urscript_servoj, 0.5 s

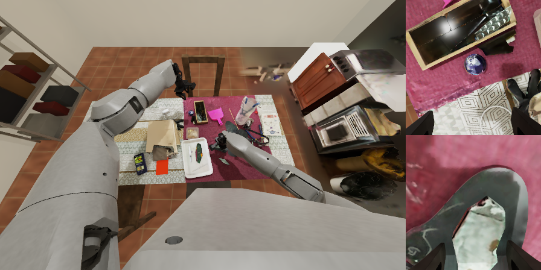R joints -17 -26 56 81 57 -18 72, 432 -80 20, 2 -3 -100, 89 46 0, 51. L joints 65 26 -80 -42 -1 -6 73, 748 192 239, -7 -26 -96, -96 29 -1, 65. Torso joints -126. Base. Head 0 68. Camera 163 62 904, 38 1 -93, 0 -100 0
servoj([-0.2993, -0.4494, 0.9839, 1.4223, 0.9962, -0.3161, 1.2503]) # right
rq_move(109) # right
servoj([1.1346, 0.4499, -1.3890, -0.7282, -0.0103, -0.0969, 1.2679]) # left
rq_move(72) # left
set_torso([-0.126])
set_base([0.000, 0.000, 0.0000])
set_head([0.0000, 1.1833])

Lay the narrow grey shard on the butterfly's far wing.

servoj([-0.2475, -0.4916, 0.9131, 1.5992, 0.9899, -0.5120, 1.3252]) # right
rq_move(108) # right
rq_move(69) # left
set_base([0.000, 0.000, -0.0001])
